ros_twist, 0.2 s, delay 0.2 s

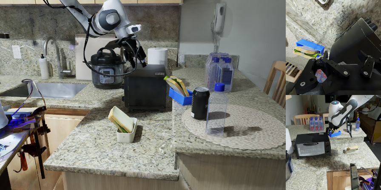R 639 237 260, 37 -4 -93, -46 86 -22, 86. Camera 516 -901 512, 12 94 -33, 99 -12 0

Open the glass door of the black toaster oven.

twist: {linear: {x: -0.047, y: 0.092, z: -0.006}, angular: {x: -0.14, y: -0.05, z: 0.15}}
gripper: {position: 0.086}
